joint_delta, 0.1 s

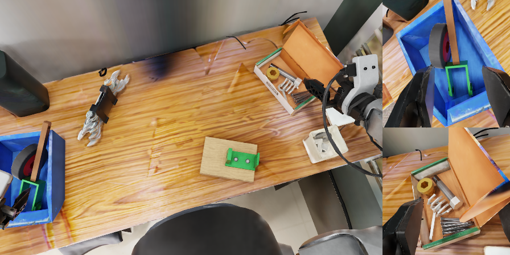R joints 3 -85 16 8 98 5 15, 311 -341 90, 84 15 -52, 3 -97 -23, 70. L joints -90 126 -97 -19 -60 20 -30, 247 305 127, 61 -20 -77, -58 -78 -25, 46. Camera 87 15 698, 30 -8 -95, -27 -96 0

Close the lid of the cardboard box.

R537488441446482527475501 L500500500500500500500499
